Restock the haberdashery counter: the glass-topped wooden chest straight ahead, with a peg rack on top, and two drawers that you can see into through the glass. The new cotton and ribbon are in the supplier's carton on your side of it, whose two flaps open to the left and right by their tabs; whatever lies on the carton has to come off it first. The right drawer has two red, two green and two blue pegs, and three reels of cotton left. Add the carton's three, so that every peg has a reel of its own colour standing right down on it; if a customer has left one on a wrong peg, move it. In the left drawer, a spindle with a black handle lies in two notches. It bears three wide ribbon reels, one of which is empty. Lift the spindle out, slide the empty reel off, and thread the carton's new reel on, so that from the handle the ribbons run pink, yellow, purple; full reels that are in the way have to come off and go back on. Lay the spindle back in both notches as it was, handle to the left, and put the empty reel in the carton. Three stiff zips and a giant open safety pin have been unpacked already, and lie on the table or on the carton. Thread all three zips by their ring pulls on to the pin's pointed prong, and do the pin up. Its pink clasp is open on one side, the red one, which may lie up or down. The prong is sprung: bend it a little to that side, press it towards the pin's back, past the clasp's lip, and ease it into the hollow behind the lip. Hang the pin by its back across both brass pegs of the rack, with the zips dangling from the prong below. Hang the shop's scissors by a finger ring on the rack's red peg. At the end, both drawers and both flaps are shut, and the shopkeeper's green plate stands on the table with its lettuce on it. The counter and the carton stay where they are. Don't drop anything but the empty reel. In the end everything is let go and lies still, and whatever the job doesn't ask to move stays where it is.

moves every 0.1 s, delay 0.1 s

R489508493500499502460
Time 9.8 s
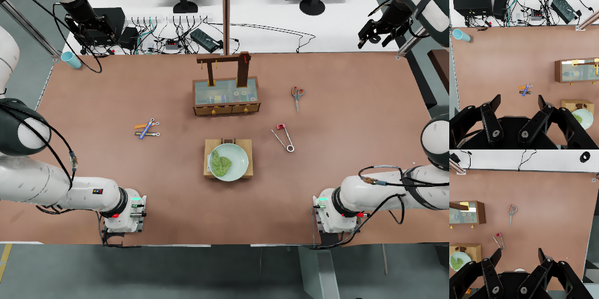C568 R634644412502600502600498507088e630593293 L373644418499600507600501500088e368595297

R478517487500497504460
R468524480500496506460
R471519481500496506460
R470518476501496506464
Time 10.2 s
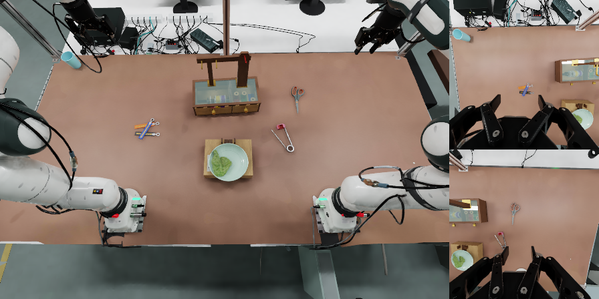C568 R628651410499600500600501509048e630593291 L373644418499600507600501500088e368595297

R469517474501496507474
R465520472502495508485
R472516476502496506500
R471518475502496506500
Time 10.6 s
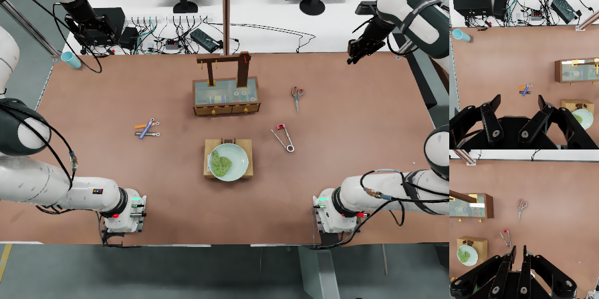C568 R621656405493600499599507512022e629593287 L373644418499600507600501500088e368595297

R469519474501496507500
R464522473501496508500
R472517477501497506500
R471517477501496506500
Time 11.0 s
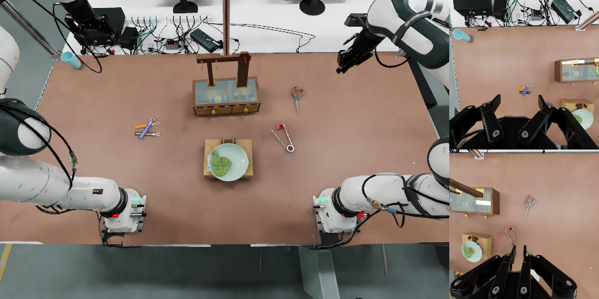C568 R613662399488599497598512516022e629592282 L373644418499600507600501500088e368595297

R469518476502496507500
R465520474501496508500
R472516477502497507500
R472516476501496507500
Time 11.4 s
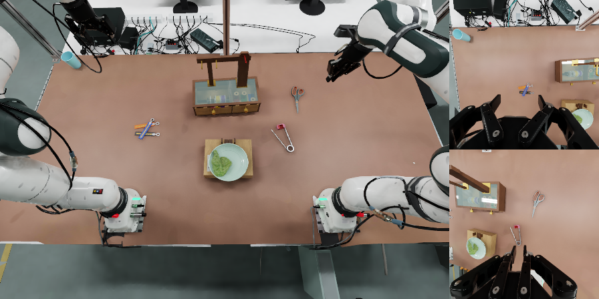C568 R604669394482598496596518519022e628592279 L373644418499600507600501500088e368595297

R470517476501496507500
R466520474501496508500
R472515479502497506500
R472516478501497506500
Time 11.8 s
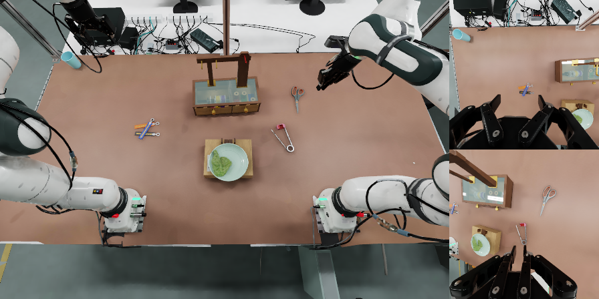C568 R595677388476597493594525523022e628592276 L373644418499600507600501500088e368595297

R470517476501496507500
R466519474501496508500
R473515479501497506500
R473516478501497506500
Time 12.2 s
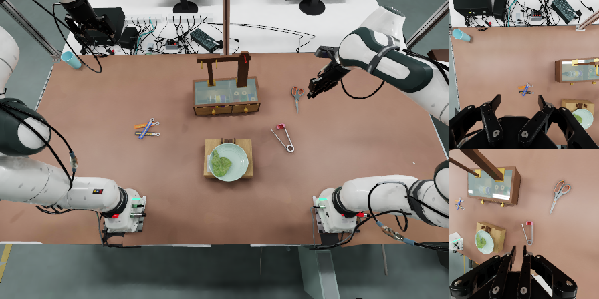C568 R587682383472596491592530526022e628592274 L373644418499600507600501500088e368595297

R471516477501497507500
R466519475501496508500
R473514479501497507500
R473515479501497506500
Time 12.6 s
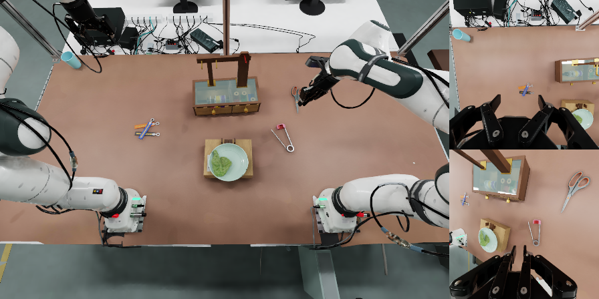C568 R578690376466593488589536529022e628592273 L373644418499600507600501500088e368595297

R471515478501497507500
R467518476500496508500
R473515480500497506500
R473517481500497506500
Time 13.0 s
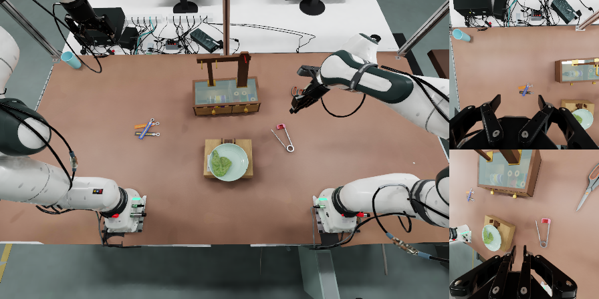C568 R571695371462591485586541531022e628592273 L373644418499600507600501500088e368595297

R470518481500497507500
R466522479499496508500
R472519484499497506500
R471521484499497506500
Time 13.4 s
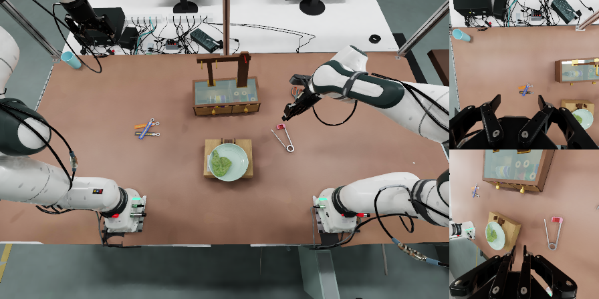C568 R562701364457589482582546534022e628592274 L373644418499600507600501500088e368595297

R469522485499497506500
R465524482498496507500
R472520485499497505500
R471521485498497506500
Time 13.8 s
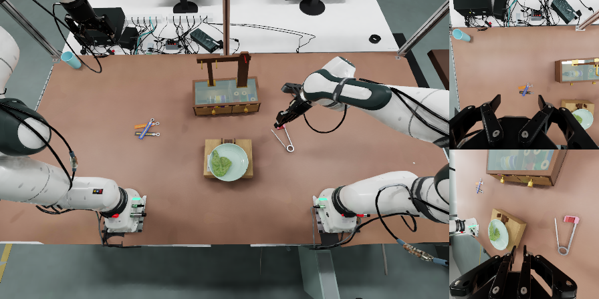C568 R554707359454586479579551535022e626592277 L373644418499600507600501500088e368595297

R469522484498497506500
R465524482498496507500
R471520486498497505500
R470521485498497506500
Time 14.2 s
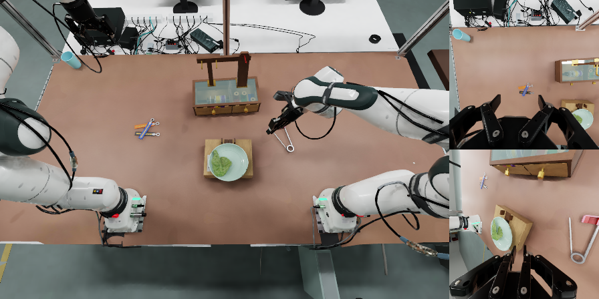C568 R546713354450583475574556537022e624592282 L373644418499600507600501500088e368595297

R468522484498497506500
R464524482498496507500
R471520486498497505500
R472520488498497505500
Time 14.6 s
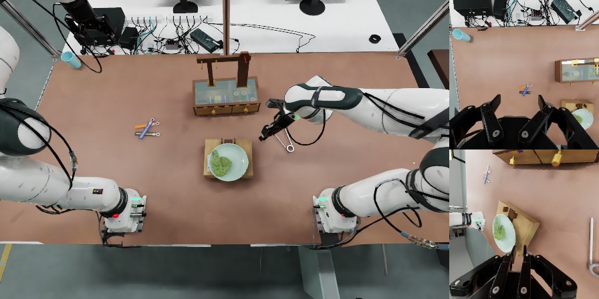C568 R538720348447580471570561538022e621593287 L373644418499600507600501500088e368595297

R473516491498498505500
R473514493499498505500
R475512494499498505500
R477511495499498504500
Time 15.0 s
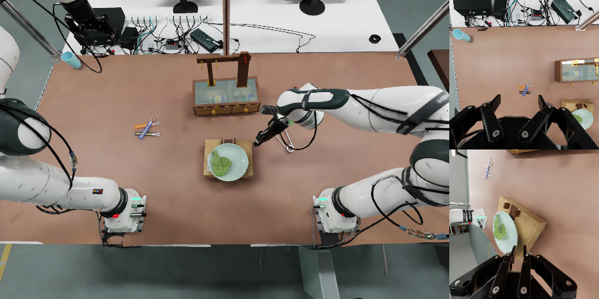C568 R532725343445577467567564538022e618594293 L373644418499600507600501500088e368595297

R480509496499499504500
R482507498500499503500
R484505499500500503500
R485504499
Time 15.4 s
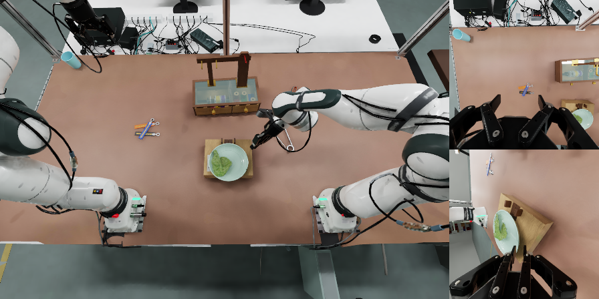C568 R528728341444575465565566539022e615595296 L373644418499600507600501500088e368595297

R487502500
R487503500500500503500
R487503500
R488503500
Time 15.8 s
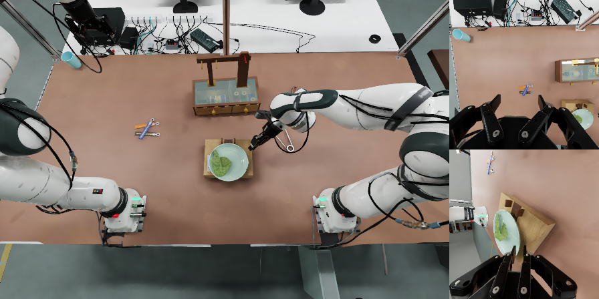C568 R527729340444574464564567539022e614596298 L373644418499600507600501500088e368595297

R489502501
R491501502
R491500503
R492499503
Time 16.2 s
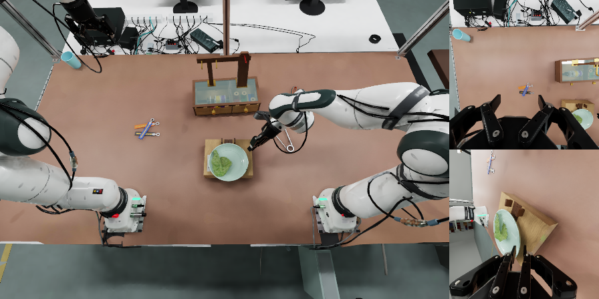C568 R526730340443574463563567538022e614596299 L373644418499600507600501500088e368595297

R492499503
R494500502
R496500501
R498500501
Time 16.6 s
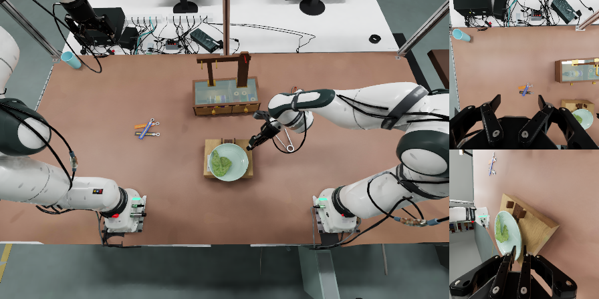C568 R524730340442573464563568539022e613596299 L373644418499600507600501500088e368595297

hold
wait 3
R498503498
R495506497
R489514494
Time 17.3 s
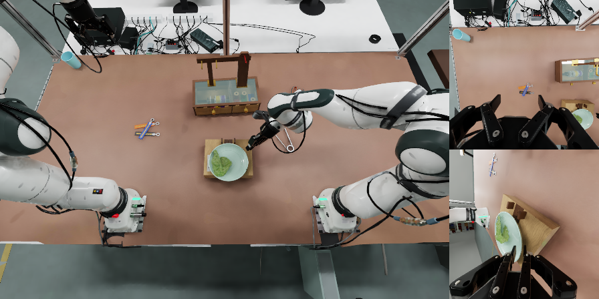C568 R523730340442573464562568538022e613597300 L373644418499600507600501500088e368595297

R484520492
R484521492
R485519494
R489513497
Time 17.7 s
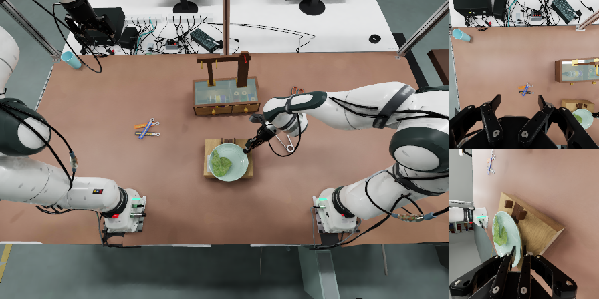C568 R520735338442573465563568539022e610598302 L373644418499600507600501500088e368595297

R492508500
R495504501
R497501500
hold
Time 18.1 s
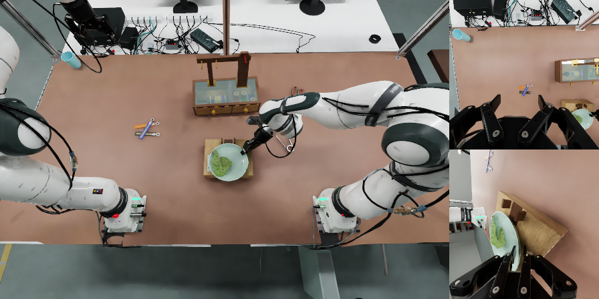C568 R518738337442573464563568538022e608600305 L373644418499600507600501500088e368595297

R499500499
hold
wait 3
R500500500500499500478
R500500500500499500478
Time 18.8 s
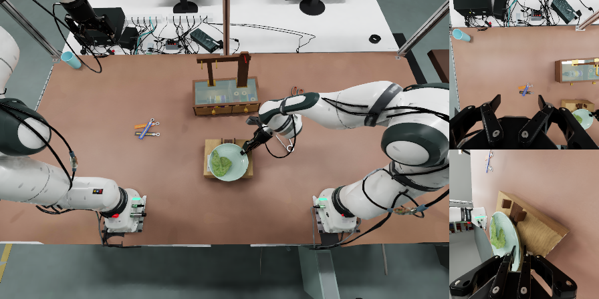C568 R517738337442573464562568539022e608600306 L373644418499600507600501500088e368595297

R500500500500500500478
R500500500500500500493
R500500500500500500494
R500500500500500500494
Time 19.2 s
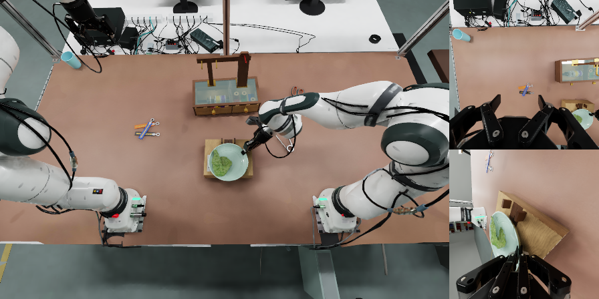C568 R517738337442573464562568539006e608600306 L373644418499600507600501500088e368595297

R500492500500500500494
R500484500
R500475500
R501467499
R503467497
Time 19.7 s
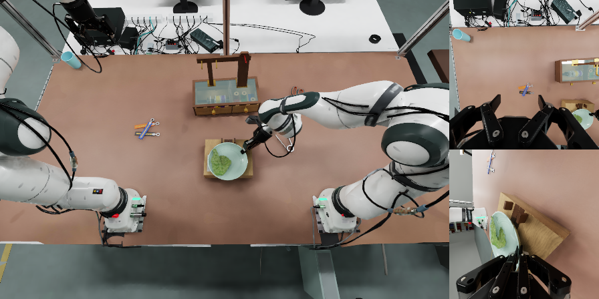C568 R516736338441573465562568539006e608600305 L373644418499600507600501500088e368595297

R506470496
R508478495
R510486494
R511491493499499497494
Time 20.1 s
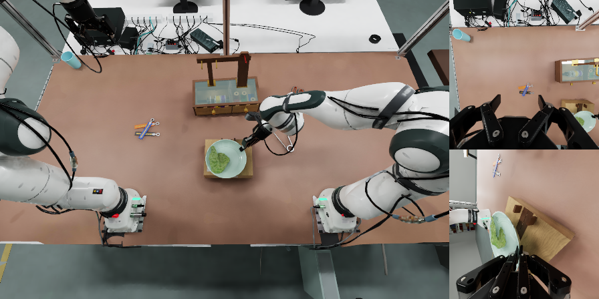C568 R514730339440572466561569539006e610598301 L373644418499600507600501500088e368595297

R512494493498499497494
R510494495
R508494498
R506496500
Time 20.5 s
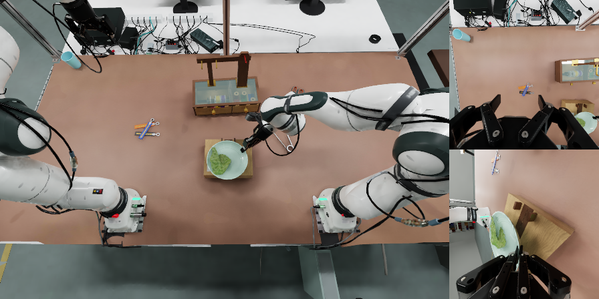C568 R516728337443573464562568539006e611597299 L373644418499600507600501500088e368595297

R503498502
R501500502
hold
R498501501
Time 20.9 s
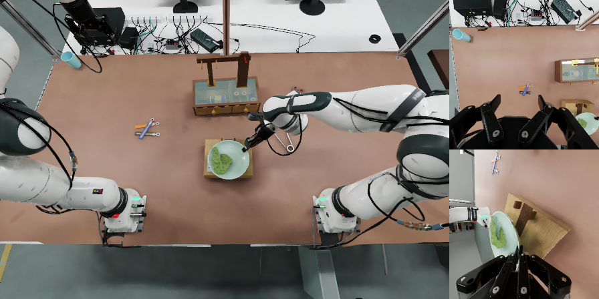C568 R518727337442573464562568539006e612597298 L373644418499600507600501500088e368595297

R498502501
R498502501
R498502501
R498502501
R498501501
R498501501
R498501501
R498501501
R498501501
R498501501
R498501501
R498501501
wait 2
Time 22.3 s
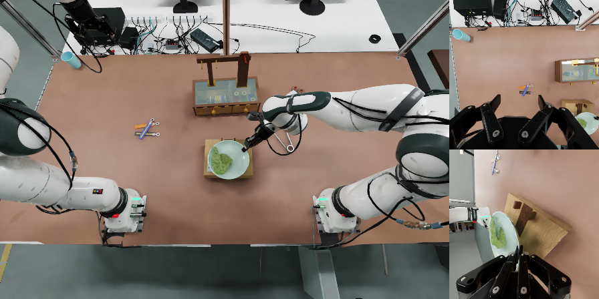C568 R517728337442573464562568539006e612597298 L373644418499600507600501500088e368595297

hold
hold
hold
R514501505
R528502510
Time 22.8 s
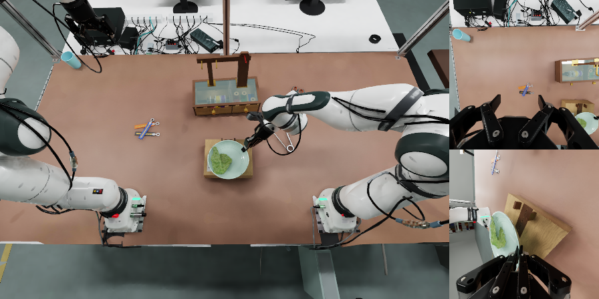C568 R517728338443573464562568539006e612597299 L373644418499600507600501500088e368595297

R536502512
R545503514
R549502512
R546499509
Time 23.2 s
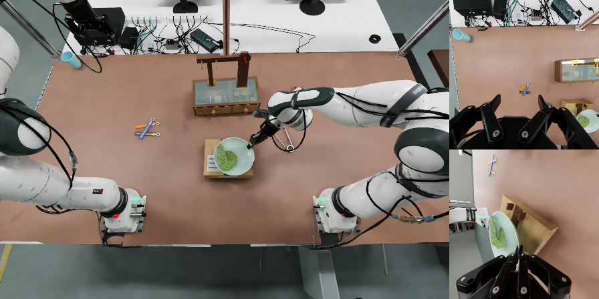C568 R526730343443573463563568538006e613597300 L373644418499600507600501500088e368595297

R547497508
R548495508
R544494506
R546493507
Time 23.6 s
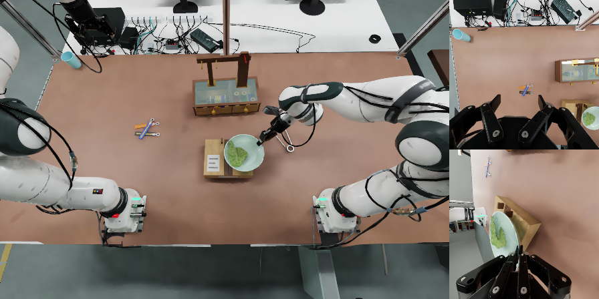C568 R538731348443573463563568537006e616597302 L373644418499600507600501500088e368595297

R547494507
R544494506
R545494506
R545494507
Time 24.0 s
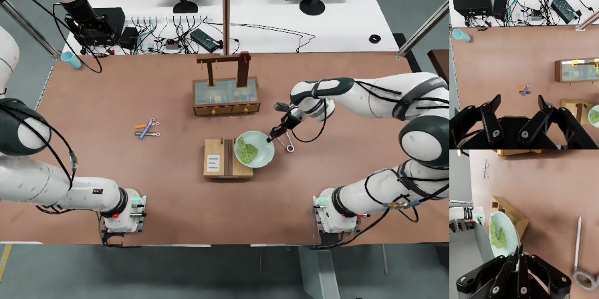C568 R551732353443573463563568537006e620596302 L373644418499600507600501500088e368595297

R542494506
R543494507
R544494507
R540494506
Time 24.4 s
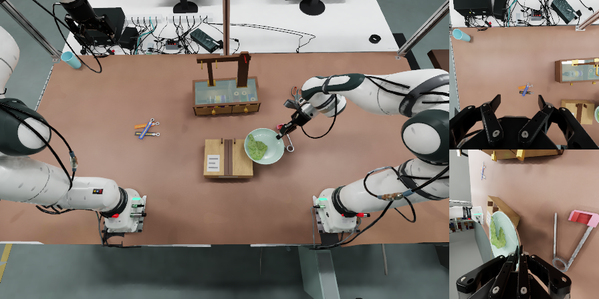C568 R564732357443573463563568537006e622596303 L373644418499600507600501500088e368595297

R540493508
R541494510
R537493510
R538494512
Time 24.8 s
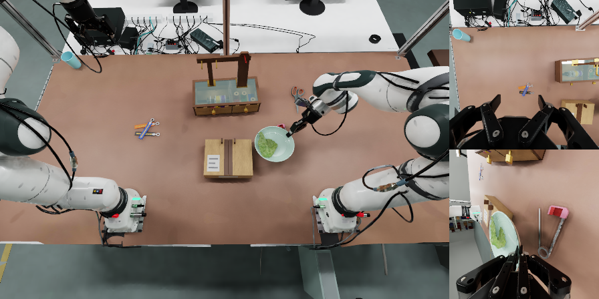C568 R577732360443574463564568537006e625596304 L373644418499600507600501500088e368595297

R539496514
R536498513
R537500514
R538502515
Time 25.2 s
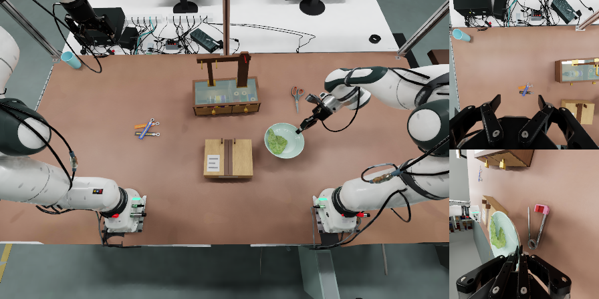C568 R589731365443574464564567538006e628596305 L373644418499600507600501500088e368595297

R535502515
R537503516
R538503517
R535503515
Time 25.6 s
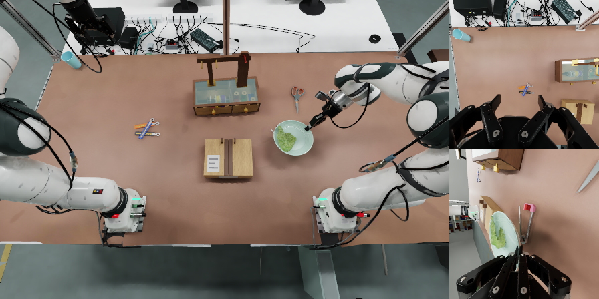C568 R602732369443574464564567538006e631597308 L373644418499600507600501500088e368595297

R537503516
R538504517
R535504516
R536505517
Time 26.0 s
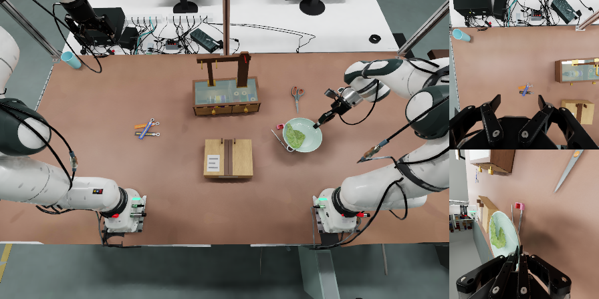C568 R614733374443574464564567538006e634600313 L373644418499600507600501500088e368595297

R537506517
R534506516
R536508517
R537510517
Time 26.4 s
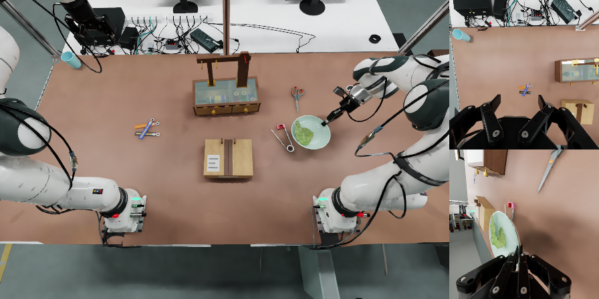C568 R626735378443574464564567537006e637603319 L373644418499600507600501500088e368595297

R534510516501498502494
R534513517501498502494
R535516517501498502494
R531516516501498502494
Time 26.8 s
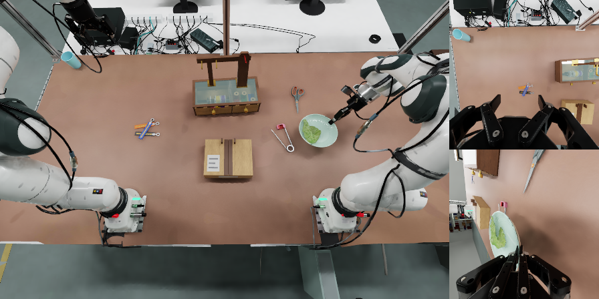C568 R638738382443574464564567538006e641607325 L373644418499600507600501500088e368595297

R528520515501498503494
R523522513501498503494
R517519511501498502494
R509519508
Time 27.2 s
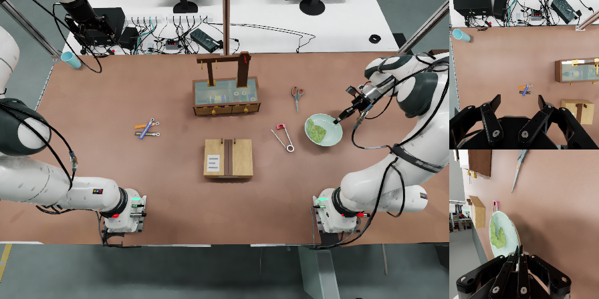C568 R647744386443574465564567538006e645613331 L373644418499600507600501500088e368595297

R502517505
R498515504
R497511504
R497510505
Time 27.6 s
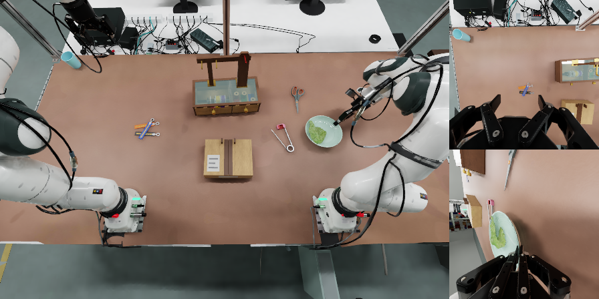C568 R649750386443573463563568537006e646617336 L373644418499600507600501500088e368595297

R497510505503499502494
R496510506503499502494
R496508506503500502494
R495508506503500502494
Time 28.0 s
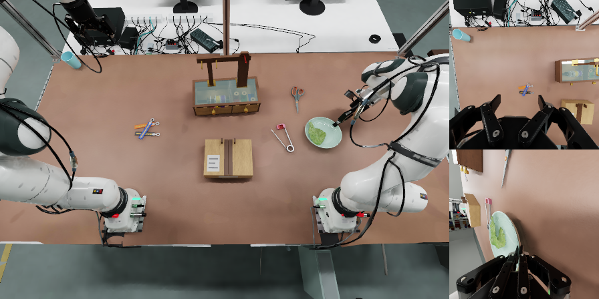C568 R650752386443573462563568537006e647618337 L373644418499600507600501500088e368595297

R495508507503500502494
R495507507503500502494
R494506507503500502494
R494504507504500502494
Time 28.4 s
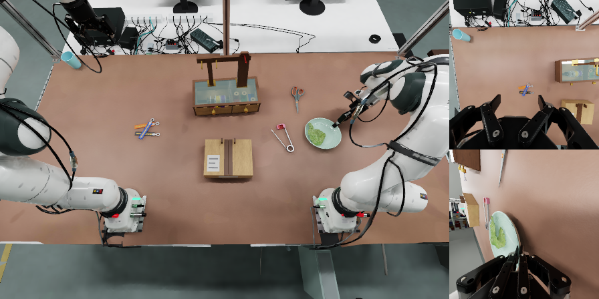C568 R650754386444573462563568537006e647619338 L373644418499600507600501500088e368595297

R494503507504500502494
R493501507504500502494
R493501507503501502494
R493501507503501502494
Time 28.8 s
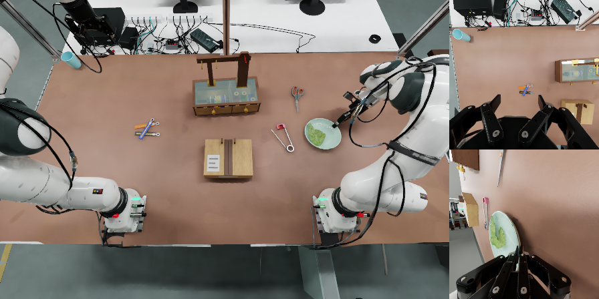C568 R650755386444573462563568537006e647620338 L373644418499600507600501500088e368595297

R493500506503501502494
R495500505502501502494
R497500502
hold
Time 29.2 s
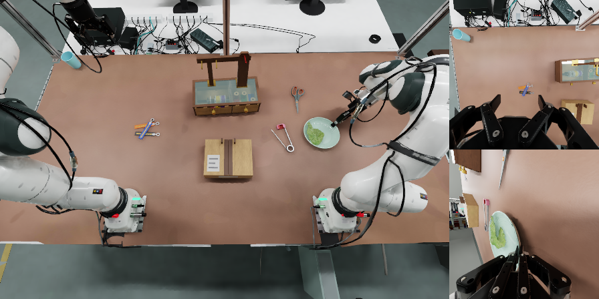C568 R649755387443573463562568539006e647620339 L373644418499600507600501500088e368595297

hold
hold
hold
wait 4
R500500500500500500515 L500514495500502500460
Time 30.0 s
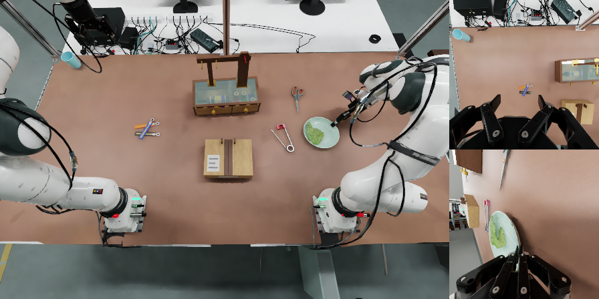C568 R649755388442573464562568539006e647620339 L373644418499600507600501500088e368595297

R500500500500500500515 L501528489500503500460
R500500500500500500515 L501541484499505500460
R500500500500500500506 L501534482500505500474
L501534478500505500490
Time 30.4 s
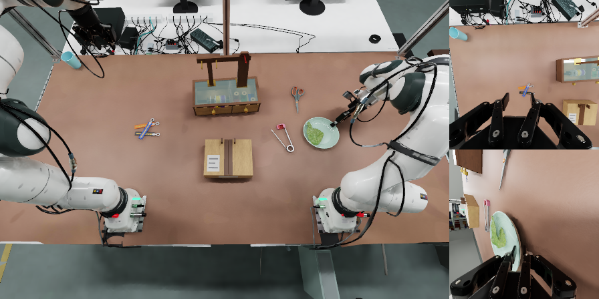C568 R648755388442573464562568539021e647620339 L373652418499600505600501498051e368595296

R500501500 L501534475501506499500
L502538473501507499500
L502530476501505499500
L502532475501505499500
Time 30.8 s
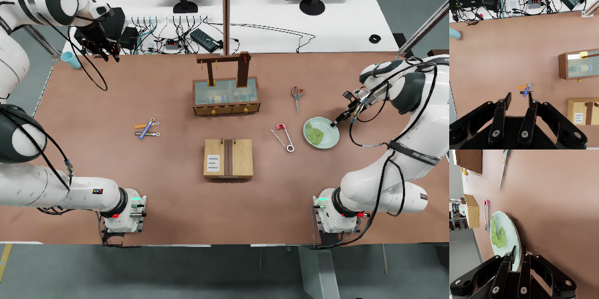C568 R648755388442573464562568539021e647620339 L373664413499600504600501493045e368594292

L503534475501506499500
L503539474501507499500
L503531478501505498500
R507491504 L504532477501505498500
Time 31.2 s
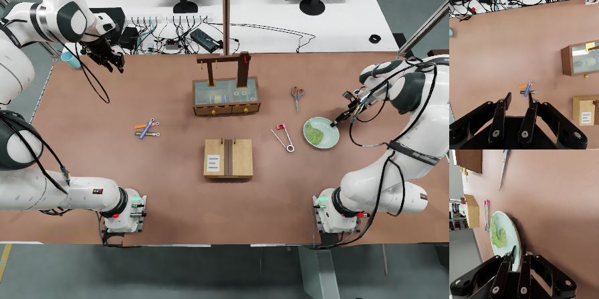C568 R648755388442573464562568538021e647620339 L373674409499600503599502489045e368593288

R514481509 L505533477501506498500
R521472513 L505537475501506498500
R520473511 L505529478501505498500
R513471505500500497500 L505530478501505498500
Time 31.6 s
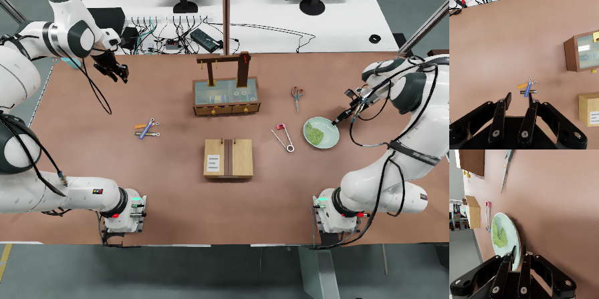C568 R651752390441573465562568539021e648620338 L373685405499600502599502485045e368593286

R504470499501501495500 L505531477502506498500
R496466495501501492500 L506536476502506498500
R494470493500501493500 L505528478501505498500
R482474487502502490507 L505530477501505498500
